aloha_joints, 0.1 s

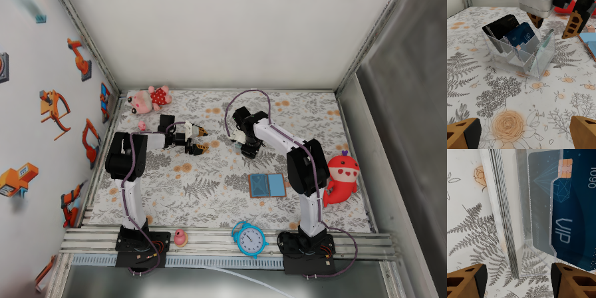R joints 31 119 95 -61 10 -34, 374 -120 63, 15 -11 -98, 89 -43 19, 49. L joints -9 123 68 2 69 51, 411 88 64, 9 -96 -27, -100 -10 2, 66. Camera -118 -12 946, 48 2 -87, 2 -100 -1
[-0.154, 2.153, 1.188, 0.040, 1.210, 0.885, 0.71, 0.538, 2.080, 1.653, -1.065, 0.182, -0.601, 0.53]

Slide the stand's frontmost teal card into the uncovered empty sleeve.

[-0.154, 2.153, 1.188, 0.040, 1.210, 0.885, 0.71, 0.537, 2.046, 1.626, -1.045, 0.180, -0.603, 0.54]
